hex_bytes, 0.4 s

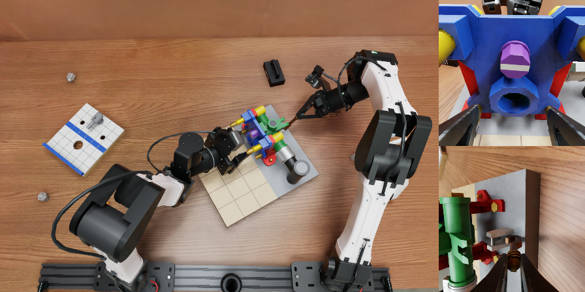R 232 798 399, -73 68 -10, 62 71 33, 14. L 63 785 306, 84 28 47, 49 1 -87, 60. Camera 888, 0 93 36, 100 0 0

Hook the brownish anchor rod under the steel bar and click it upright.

7FB8017FF800800800FFF80080080080080080058A
